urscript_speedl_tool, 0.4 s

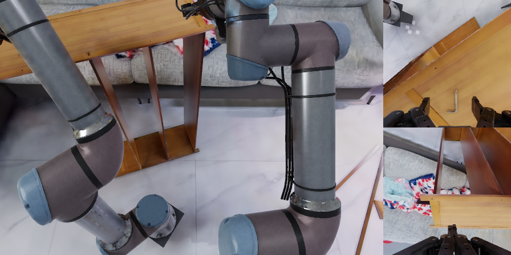R 22 411 597, -29 65 71, -93 0 -38, 0. L -467 458 509, 9 94 33, -96 0 27, 69. Camera 1479, 2 87 49, 100 -2 0

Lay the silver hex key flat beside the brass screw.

speedl(in_tool([0.000, 0.000, 0.000, 0.00, 0.00, 0.00]), a=5) # right
rq_move(255) # right
speedl(in_tool([-0.006, 0.006, 0.004, 0.00, 0.00, -0.04]), a=5) # left
rq_move(50) # left
